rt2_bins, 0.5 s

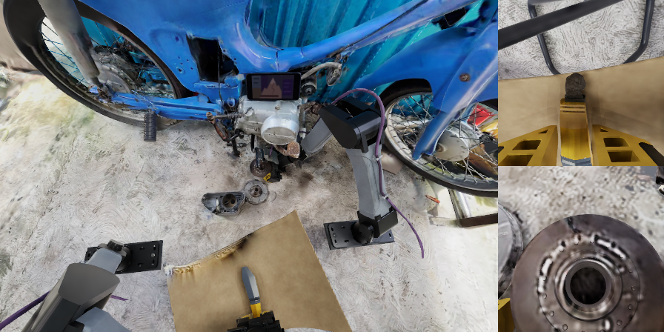R 315 -114 17, 0 70 -71, 100 -3 -3, 92. L -158 -2 283, 20 -11 -97, -9 99 -13, 19. Camera -31 29 810, 41 -9 -91, -10 -99 5

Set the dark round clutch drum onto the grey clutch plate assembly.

0 128 128 142 128 126 129 114 128 128 128 128 128 128 255
